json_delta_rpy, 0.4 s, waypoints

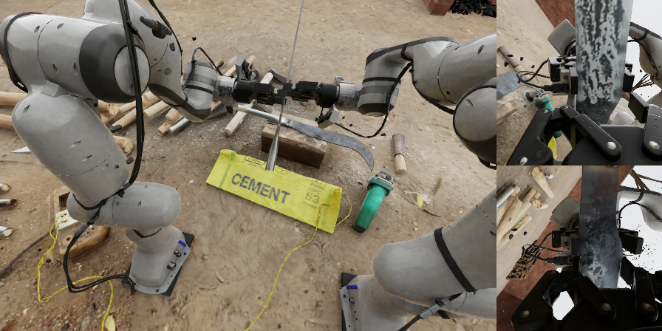R 489 45 374, -11 99 4, -59 -10 80, 61. L 464 35 362, -1 -100 3, -59 3 81, 78. Camera -175 10 844, 57 13 -81, 24 -97 1

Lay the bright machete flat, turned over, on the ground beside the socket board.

{"right": {"position": {"x": -0.4, "y": -0.3, "z": -0.2}, "grip": 0.24}, "left": {"position": {"x": 5.1, "y": -4.5, "z": -7.7}, "rotation": {"roll": 0.5, "pitch": -0.5, "yaw": 0.6}, "grip": 0.82}}
